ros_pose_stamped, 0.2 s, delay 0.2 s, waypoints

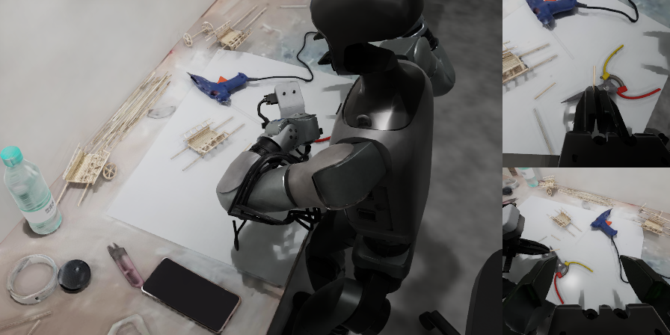R 176 -268 184, 73 36 -58, 42 -91 -3, 82. L 191 -127 67, 40 -61 -68, -80 -59 6, 2. Camera -66 621 847, 27 -60 -76, -91 -42 1
right_pose: {position: {x: 0.1760, y: -0.2685, z: 0.1840}, orientation: {x: -0.870, y: -0.186, z: -0.442, w: 0.112}}
right_gripper: {position: 0.0818}
left_pose: {position: {x: 0.1910, y: -0.1274, z: 0.0672}, orientation: {x: 0.823, y: -0.404, z: 0.343, w: 0.205}}
left_gripper: {position: 0.0022}

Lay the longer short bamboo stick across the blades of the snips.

right_pose: {position: {x: 0.1760, y: -0.2684, z: 0.1841}, orientation: {x: -0.870, y: -0.187, z: -0.442, w: 0.112}}
left_pose: {position: {x: 0.1842, y: -0.1181, z: 0.0504}, orientation: {x: 0.841, y: -0.402, z: 0.326, w: 0.158}}
left_gripper: {position: 0.0000}
